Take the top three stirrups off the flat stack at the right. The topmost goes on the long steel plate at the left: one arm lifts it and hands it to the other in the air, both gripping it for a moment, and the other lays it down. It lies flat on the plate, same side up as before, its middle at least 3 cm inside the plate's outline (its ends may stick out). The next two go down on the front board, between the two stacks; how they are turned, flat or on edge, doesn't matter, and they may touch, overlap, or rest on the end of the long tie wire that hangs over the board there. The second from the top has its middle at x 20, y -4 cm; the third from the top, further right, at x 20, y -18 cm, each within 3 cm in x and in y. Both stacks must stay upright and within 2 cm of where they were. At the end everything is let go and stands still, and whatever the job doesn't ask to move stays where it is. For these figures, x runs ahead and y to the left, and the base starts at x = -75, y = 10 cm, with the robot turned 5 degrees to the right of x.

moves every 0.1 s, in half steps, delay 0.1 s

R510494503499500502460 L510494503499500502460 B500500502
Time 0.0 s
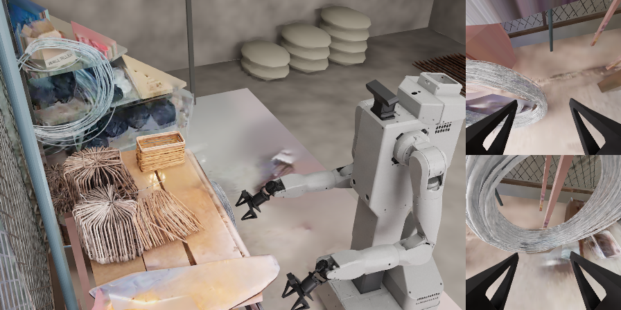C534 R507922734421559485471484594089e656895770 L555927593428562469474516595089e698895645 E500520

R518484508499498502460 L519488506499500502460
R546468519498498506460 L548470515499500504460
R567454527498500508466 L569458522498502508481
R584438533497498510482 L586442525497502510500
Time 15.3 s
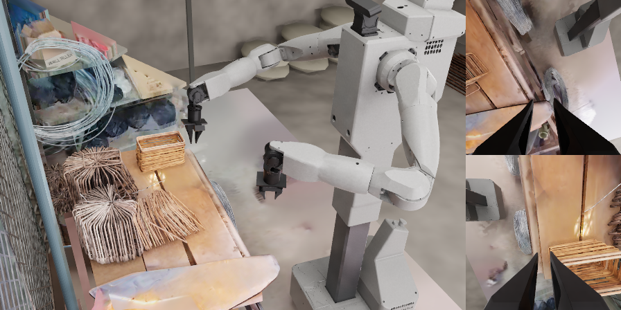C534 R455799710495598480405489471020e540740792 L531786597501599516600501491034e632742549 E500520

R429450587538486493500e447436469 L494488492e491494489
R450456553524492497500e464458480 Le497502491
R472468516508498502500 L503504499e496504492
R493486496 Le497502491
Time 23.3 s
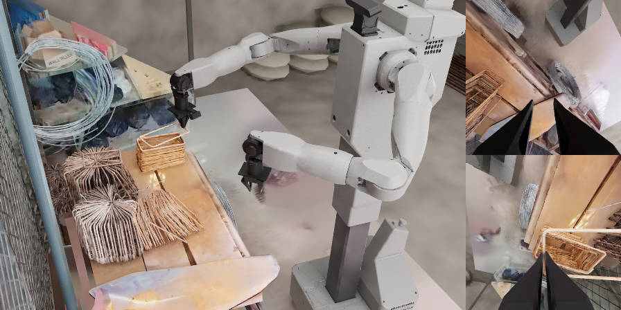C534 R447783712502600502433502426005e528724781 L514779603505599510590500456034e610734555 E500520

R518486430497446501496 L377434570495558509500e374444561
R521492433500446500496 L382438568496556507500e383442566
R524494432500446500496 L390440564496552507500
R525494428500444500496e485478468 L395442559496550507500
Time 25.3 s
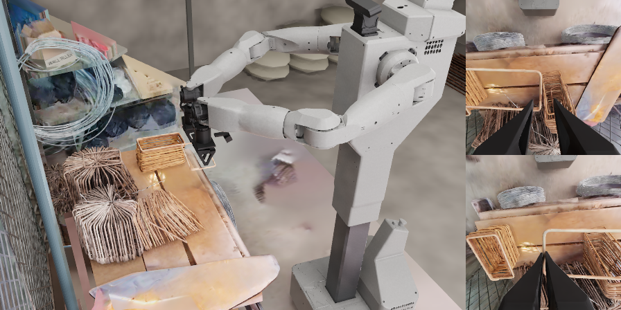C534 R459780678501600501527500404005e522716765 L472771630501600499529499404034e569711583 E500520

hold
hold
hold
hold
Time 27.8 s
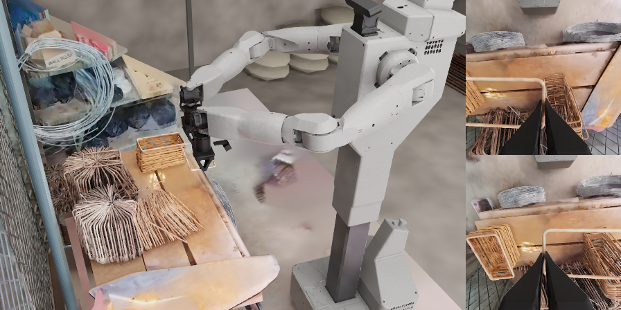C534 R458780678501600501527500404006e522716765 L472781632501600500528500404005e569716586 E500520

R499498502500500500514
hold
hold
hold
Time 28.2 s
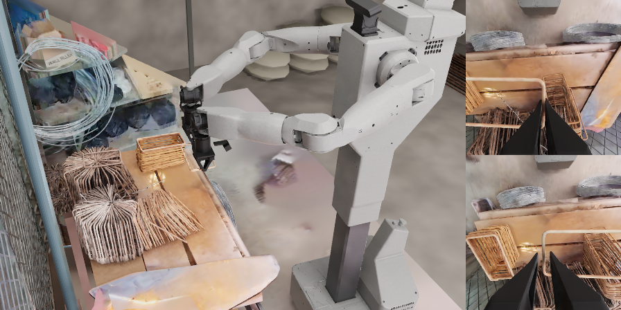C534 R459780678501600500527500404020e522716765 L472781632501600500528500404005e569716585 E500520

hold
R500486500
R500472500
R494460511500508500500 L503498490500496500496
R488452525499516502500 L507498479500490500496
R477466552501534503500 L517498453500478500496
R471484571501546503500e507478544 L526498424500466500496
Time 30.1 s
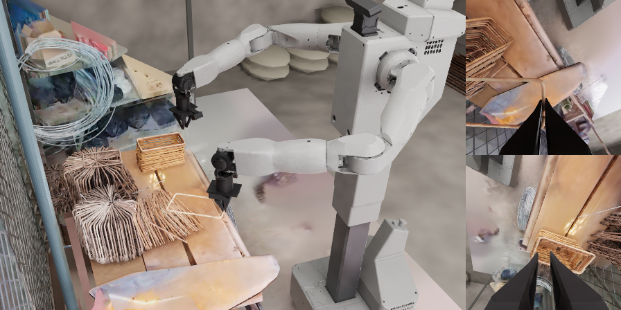C534 R447782711500600500420500439020e527715783 L493781568501600500598499482005e599717555 E500520

R487526548500540500500 L528558417499450502496
R486532550501530498500 L531582430501450498496
R487540548501518498500 L524600443499456497496
R489544543501510498500 L516608455499462497496
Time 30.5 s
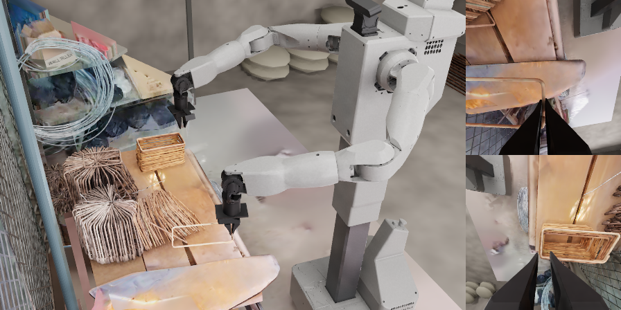C534 R444786718499600500410499457020e528717785 L498792553500600500599500513005e604720552 E500520

R495544528 L506600475501476498496
R500542513 L497592489501486498496
R503532503 L494572498500494500496
R504524501 L490556499
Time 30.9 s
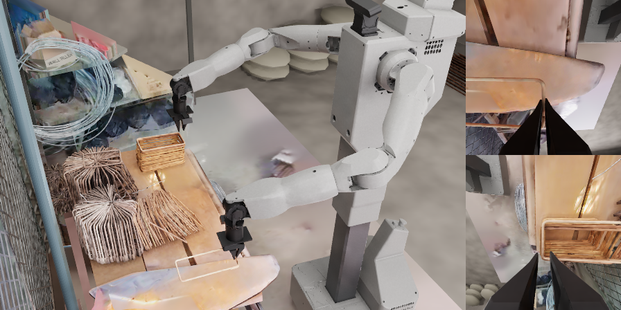C534 R442794724500600500408500461020e529720786 L499813547501600500595499530005e603729556 E500520

R503510497 L494538500500498500496
R503504499 L496524499
L497510501
hold
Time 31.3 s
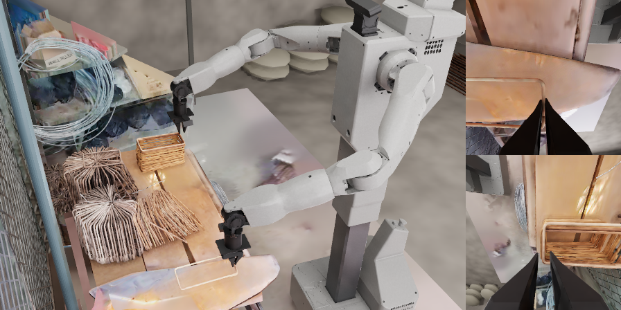C534 R443796724500600500408500461020e529721786 L499819547501600500595499531005e601732558 E500520

hold
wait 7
R500506500 L500508500
R500518500 L497518501
R502526501 L499528504
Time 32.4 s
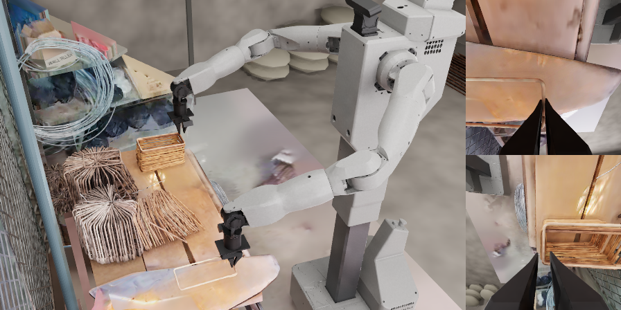C534 R442797724500600500408500461020e529722785 L497819547500600500595500531005e600733559 E500520

R504530501 L500532506
R504524499 L505528506
R503518499 L503522503
R501510498 L504516501
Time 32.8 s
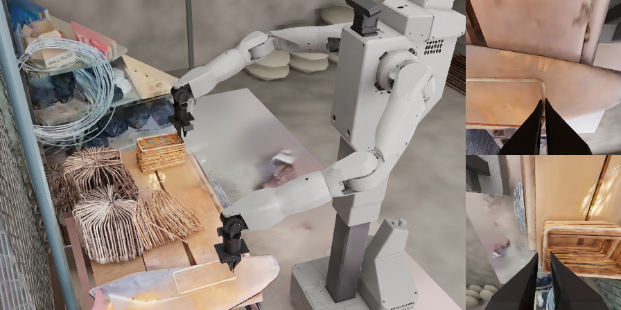C534 R443803724500600500408500461020e530724785 L498825547501600500595499531005e599735561 E500520

R499506497 L502508501
R501500498
hold
hold
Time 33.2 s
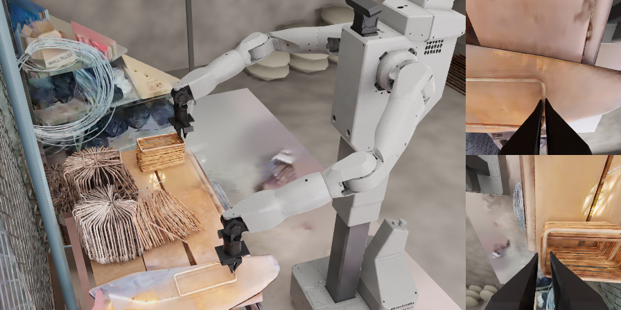C534 R443803724500600500408500461020e530724784 L498826547501600500595499531005e599736562 E500520

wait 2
R500494500
R499496502500502500480 L500498500502500501520
R498496499500502500480 L498498499502500501520
R500496500500500500491 L501498498500500500516
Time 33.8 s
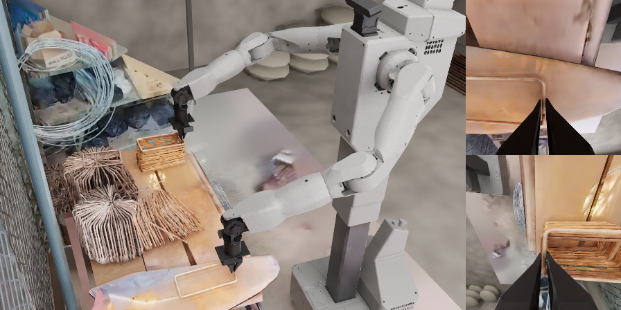C534 R443803724500600500408500461005e530724784 L498826548500600500595499531022e599736562 E500520

R500496500500500500495
R500496500500500500495
R500498500500500500495
hold
R498490499 L500486500
R496480499 L500474500
R498464499 L497452501
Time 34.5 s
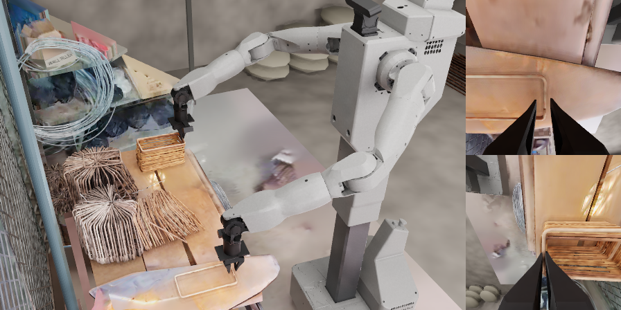C534 R443803724500600500408500461005e530724784 L498826548500600501595500530023e599735561 E500520

R500452500 L499434496
R494452498 L501440490
R490456499 L499452489
R494472500 L501476496
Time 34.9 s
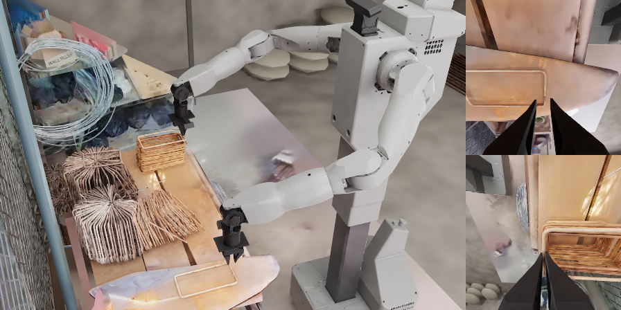C534 R444798724501600501408501460005e529722785 L497815548500600500595500530023e601731558 E500520

R496486499 L502492501
R497494501
R498496499
R498494499
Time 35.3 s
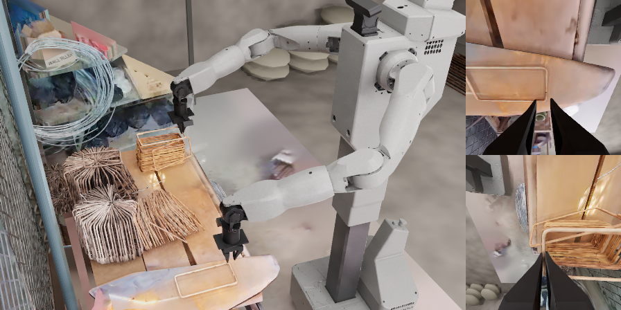C534 R443796724501600500408501460005e529721786 L497813547499600500595501531023e601730558 E500520

R497494501
R498494499
R498496499
R498496499
R498494499
R500496500
R500496500
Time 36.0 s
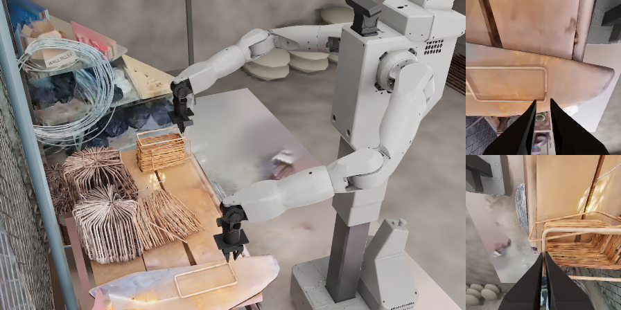C534 R443796724500600500408501461005e529721786 L497813548500600500595500531023e601730557 E500520

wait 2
R504498489 L504488501
R509498478 L509476505
R519496447 L524452510500500500540
R527496421 L537432510499500502540
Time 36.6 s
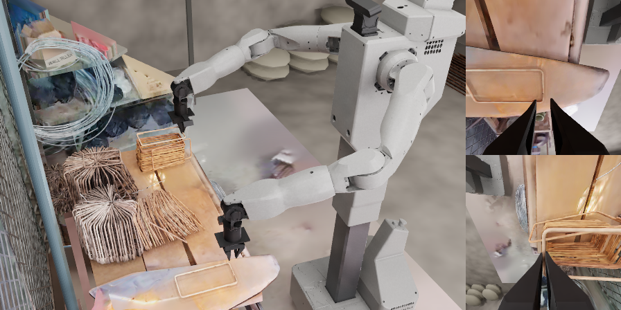C534 R444795722500600501407500463005e529721784 L499811551501600501595499530037e605728555 E500520

R538496392 L555424517499500502540
R543494377500498500495 L570426524499498502533
R545502378 L587438538499498502521
R542508381 L594450546499500502508
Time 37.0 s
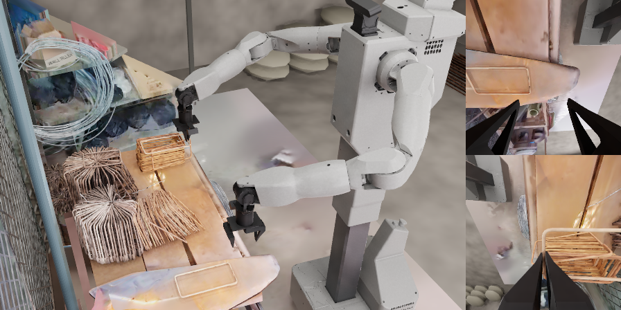C534 R452795701501600501407501463005e526723776 L512797557500600500595500531088e617722547 E500520

R541528389 L594460546
R541546391e495542429 L587462542e579490475
R542560394e501550425 L569468532e564494482
R549576398501500498495 L558480529
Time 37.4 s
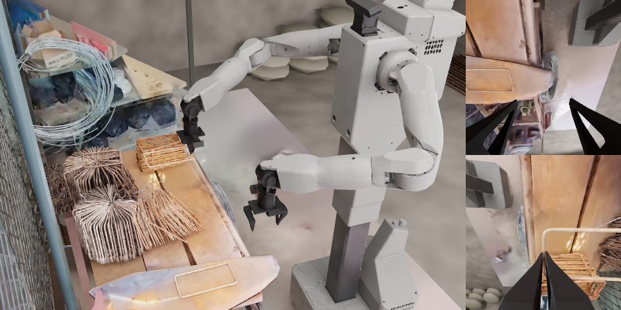C534 R457797682499600500407499462005e524726765 L527791566500600500595500530089e631719541 E500520

R547576404 L541492515
R540570408 L524490510
R531572430 L510492503
R521572448 L504494501
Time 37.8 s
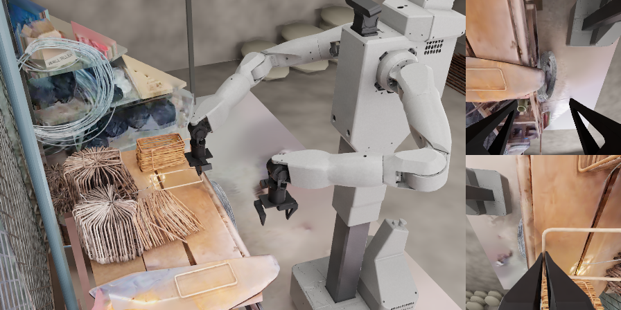C534 R466814662500600500407500462005e526736750 L534789569500600500595500530089e637718539 E500520

R514574475
R506572495
R505562504
R504552501
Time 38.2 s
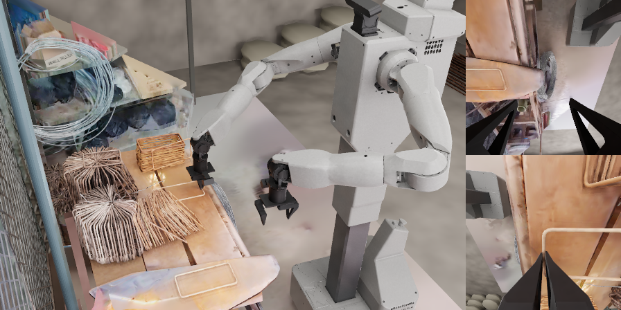C534 R466824658500600500407500463005e528741743 L535788569500600500595500530089e638718539 E500520

R504536499
R506524495
R504508495500500500516
R502502494500500500516
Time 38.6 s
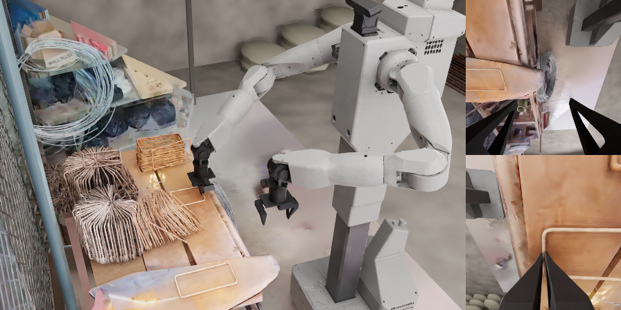C534 R467831659500600501407501463007e530745741 L535788569500600500595500530089e638718539 E500520

R501502496500498500514
hold
hold
hold
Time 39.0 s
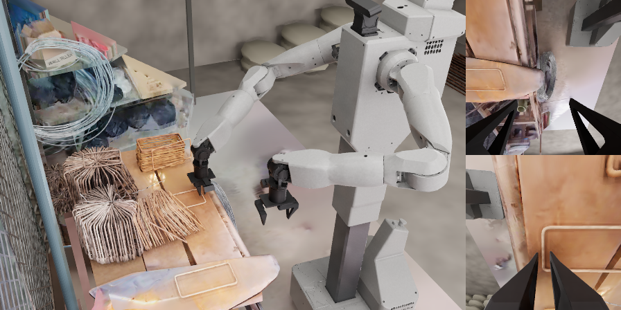C534 R467831659500600500407500463020e530744741 L535788569500600500595500530089e638718539 E500520

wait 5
R503484503
R506472508501498503500
R509444519506492508500
R504418533508490513500
R500414559512482523500
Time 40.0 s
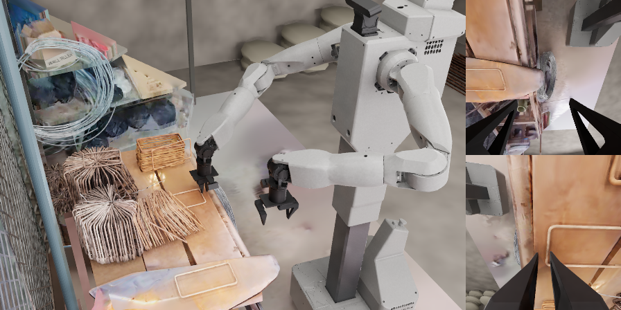C534 R470824661496600504410498457020e528740748 L535788569500600500595500530089e638718539 E500520

R496426578516476530500
R497452602519472531500
R498468611521470532500e514482609
R501476616523468534500e526496611
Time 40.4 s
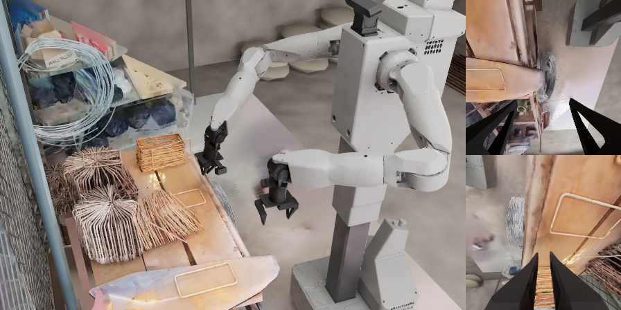C534 R469813674474596512421486441020e526732763 L535788569500600500595500530089e638718539 E500520

R507484618521470532500
R513488617522470530500
R504476613521468532500e543492610
R496462606521468534500e553500609
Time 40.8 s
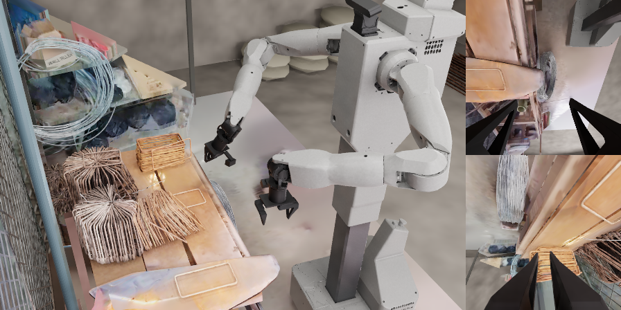C534 R471811697449584518441481421020e531730784 L535788569500600500595500530089e638718539 E500520

R501470609520470536500
R508498607521474528500
R501506595519478521500e559506579
R471494564512482521500e548520553
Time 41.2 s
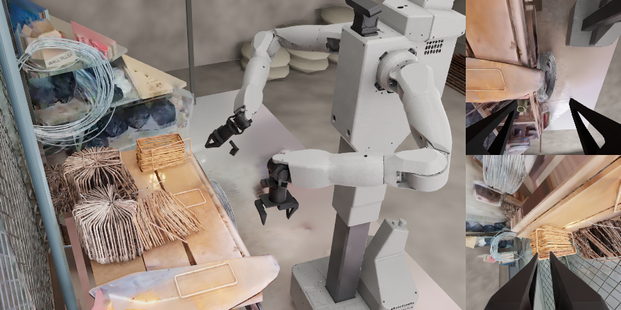C534 R469806716427567515465482408020e540728802 L535788569500600500595500530089e638718539 E500520

R460500546510484520500e539524535
R470526541510490509500
R474534530509494505500
R477514514505496504500e514524502
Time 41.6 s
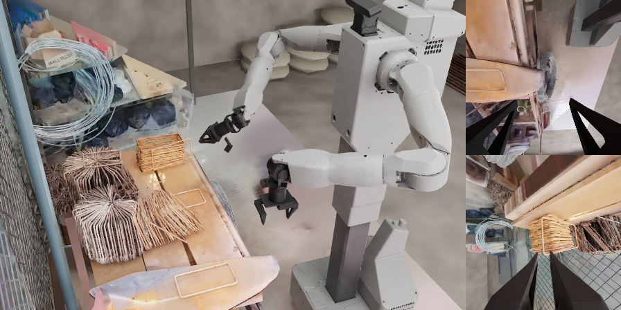C534 R462807724419557510477485404020e547732808 L534788569500600500595500530089e637718539 E500520

R480502504501498503500e516528501
R491500501
R513520506
R511514506
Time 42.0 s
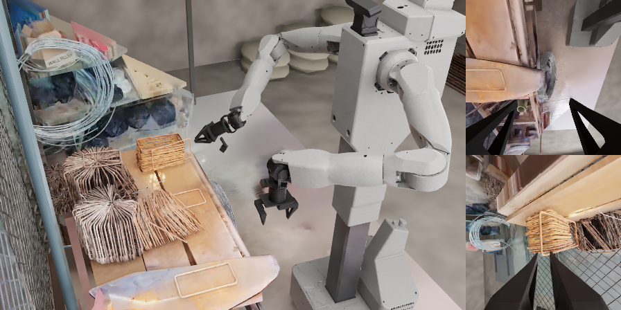C534 R458807724417554509480485403020e549735808 L534788569500600500595500530089e637718539 E500520

hold
hold
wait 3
R489506503502500501507
R476512503502500501507
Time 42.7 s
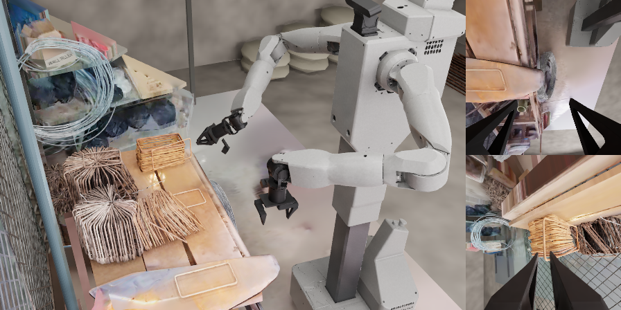C534 R458809725417556510479486403022e549736808 L534788569500600500595500530089e637718539 E500520

R465518504502500501505
R465520499
R469518499e499520483
R473516500e500520485
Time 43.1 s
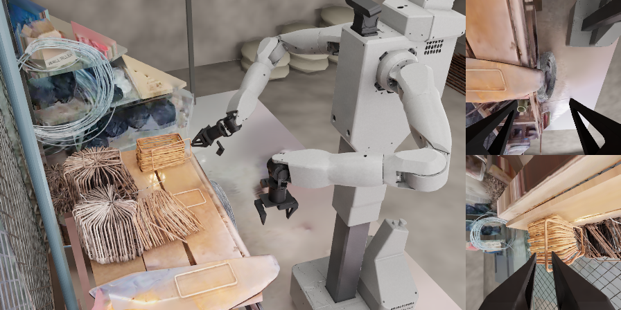C534 R452812726417555511479487403026e548737806 L534788569500600500595500530089e637718539 E500520

R485516500
R497520501
R500508500
hold
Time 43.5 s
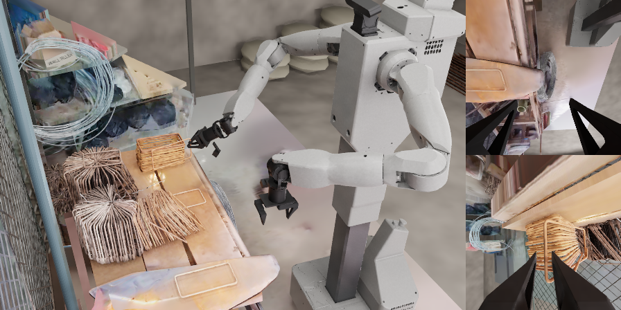C534 R449814726417555511479487403026e547740804 L534788569500600500595500530089e637718539 E500520

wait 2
R499498496
R500498494
R499498496
R499498496
hold
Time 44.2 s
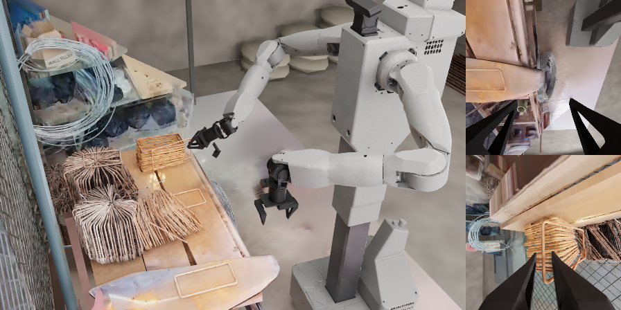C534 R449814725417555510479487403026e547740803 L534788569500600500595500530089e637718539 E500520

hold
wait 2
R500498500502500501474
R500496500502500501474
R500496500500500500487
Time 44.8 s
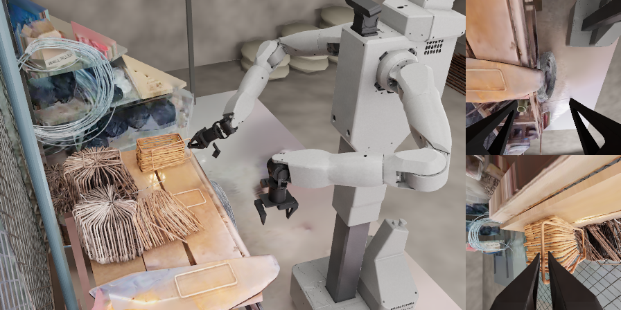C534 R449814725417555510479487403007e547740803 L534788569500600500595500530089e637718539 E500520

R500498500500500500494
R499498502500500500494
R500498500500500500494
R503490499
R503484497
R505478491
R509474486
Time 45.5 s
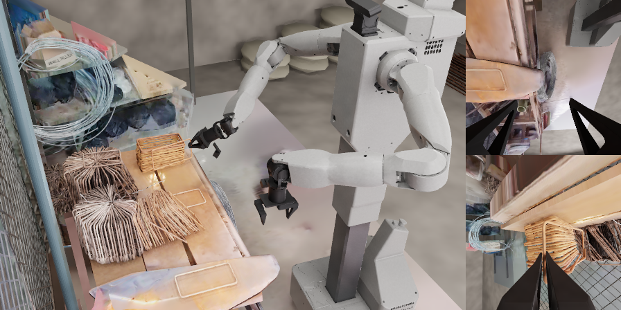C534 R450814724418556511479488403007e547740803 L534788569500600500595500530089e637718539 E500520

R512468476
R514466469
R516468461
R518468457
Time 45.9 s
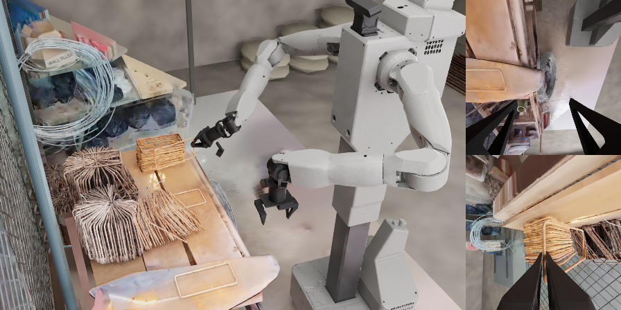C534 R454810721418557512478489403007e546739803 L534788569500600500595500530089e637718539 E500520

R515474459
R510478468
R503484484
R497488495
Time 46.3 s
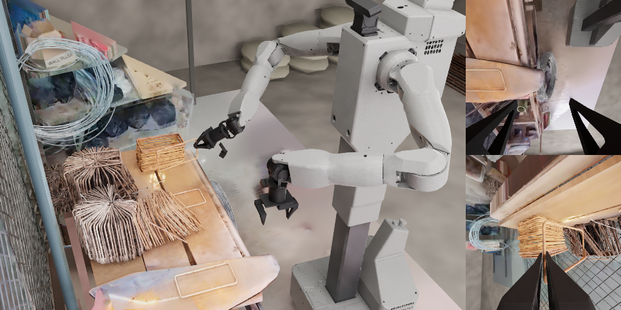C534 R457808715418557510479488403007e545740801 L534788569500600500595500530089e637718539 E500520

R494488500
R494488500
R494490500
R494490500
R496492501
R497494501
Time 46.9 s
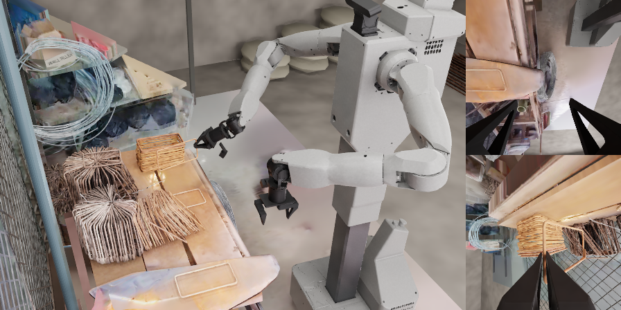C534 R456807714418556510479488403007e545740801 L534788569500600500595500530089e637718539 E500520

R498496499
R499496502
hold
hold
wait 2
